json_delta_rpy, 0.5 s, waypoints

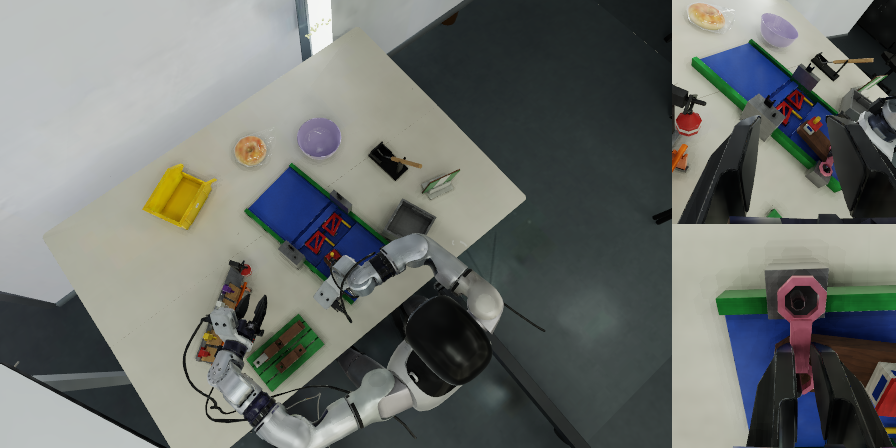R 263 41 55, 0 3 -100, 99 17 1, 11. L 332 240 226, 55 -78 -29, -66 -62 41, 40. Camera 117 177 1215, 24 -18 -95, -61 -79 0

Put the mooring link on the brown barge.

{"right": {"position": {"x": -1.9, "y": -0.7, "z": -6.5}, "rotation": {"roll": -0.4, "pitch": 0.1, "yaw": 0.2}, "grip": 0.00}}
